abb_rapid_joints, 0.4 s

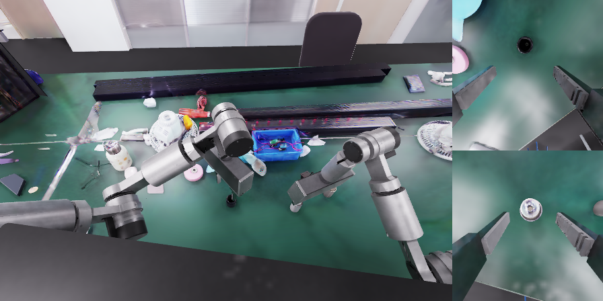R joints 136 -84 -117 -83 27 114 0, 483 -196 90, 12 7 -99, 51 -86 0, 55. L joints -123 -114 146 -80 -16 116 -21, 461 51 141, 0 0 -100, -70 -72 0, 69. Torso joints 643. Base. Head 8 52. Camera 144 8 740, 61 8 -79, 13 -99 0
T_ROB_R: MoveAbsJ [136.3,-84.1,-116.6,-83.0,26.9,113.8,-0.3], vmax, fine, tool0;
T_ROB_R: g_MoveTo 55.3;
T_ROB_L: MoveAbsJ [-122.8,-114.4,145.6,-79.7,-16.2,116.2,-21.1], vmax, fine, tool0;
T_ROB_L: g_MoveTo 69.4;
Set_torso [642.5];
Set_base [0.0,0.0,0.0];
Set_head [8.0,52.0];

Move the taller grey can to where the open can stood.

T_ROB_R: MoveAbsJ [139.3,-81.9,-111.6,-93.7,30.7,127.2,1.1], vmax, fine, tool0;
T_ROB_R: g_MoveTo 75.0;
T_ROB_L: g_MoveTo 70.0;
Set_head [7.9,51.8];
